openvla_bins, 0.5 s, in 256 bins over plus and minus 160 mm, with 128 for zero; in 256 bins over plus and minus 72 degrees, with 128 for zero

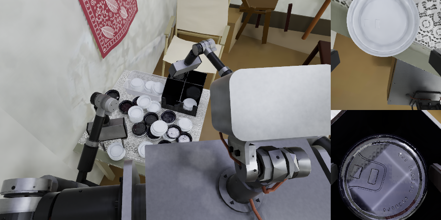R 75 -200 1153, -21 21 96, 89 -36 27, 80. L -238 174 939, 4 73 68, 98 -15 10, 82. Camera 965, 0 -57 -82

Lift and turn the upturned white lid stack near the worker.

129 129 129 128 128 128 255 128 136 131 128 128 128 255
